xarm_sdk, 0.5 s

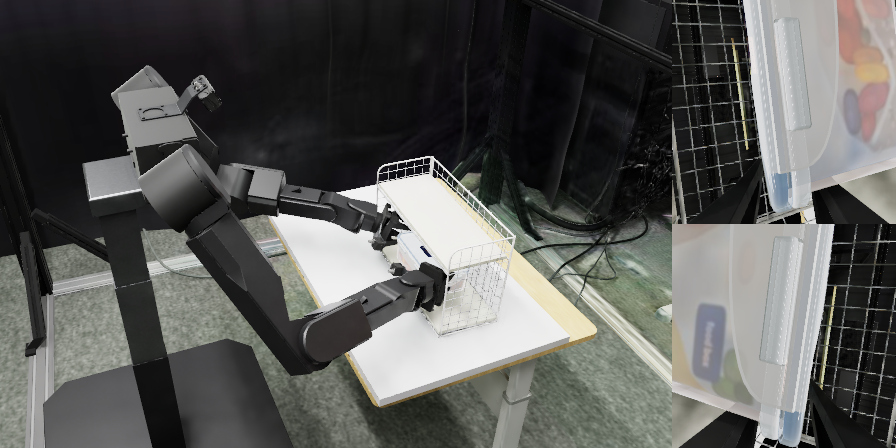R 591 -179 79, 89 35 -31, 29 11 95, 37. L 597 23 82, 84 -44 -31, -27 14 -95, 36. Camera -118 -1215 1084, 31 76 -57, 93 -37 0
right.set_servo_cartesian([591.5, -178.6, 79.0, 108.0, -0.1, 111.3])
right.set_gripper_position(315)
left.set_servo_cartesian([597.1, 22.6, 81.5, -108.1, 0.0, -117.8])
left.set_gripper_position(309)

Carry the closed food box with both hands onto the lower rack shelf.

right.set_servo_cartesian([595.8, -175.2, 63.9, 108.3, -0.2, 111.5])
right.set_gripper_position(511)
left.set_servo_cartesian([605.7, 21.0, 67.5, -108.7, 0.1, -117.2])
left.set_gripper_position(507)
